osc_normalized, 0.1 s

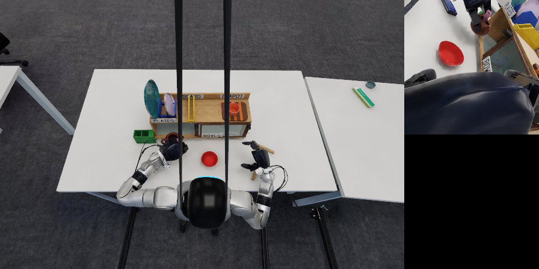R 238 -179 147, 24 91 -34, 76 4 65, 94, tips -24 27 117, -28 136 118, -53 46 56. L 296 154 81, 73 13 -67, 19 -98 1, 78, tips 15 39 124, 19 135 123, 51 52 62. Camera -139 14 1049, 46 0 -89, 4 -100 2

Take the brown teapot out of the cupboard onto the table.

[0.000, 0.000, 0.000, 0.000, 0.000, 0.000, -1.00, 0.000, 0.000, 0.000, 0.000, 0.000, 0.000, 0.000, 0.000, 0.000, -0.087, -0.091, -0.040, -0.008, 0.034, -0.123, 0.26, 0.000, 0.000, 0.000, 0.000, 0.000, 0.000, 0.000, 0.000, 0.000]
